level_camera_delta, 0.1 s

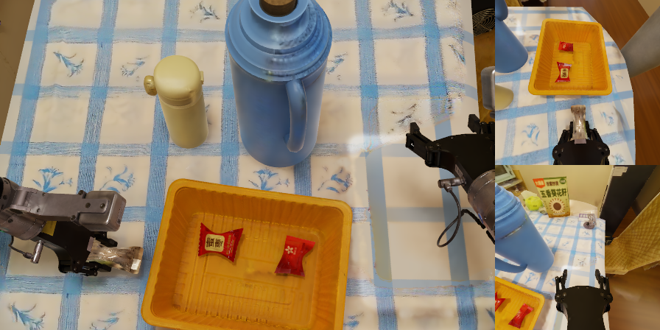R 230 664 316, -10 57 82, 99 0 13, 71. L -245 801 187, 43 89 -13, -13 -7 -99, 31. Camera 849, -4 93 38, 100 4 0

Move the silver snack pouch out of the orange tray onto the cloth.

L502511500500500500496
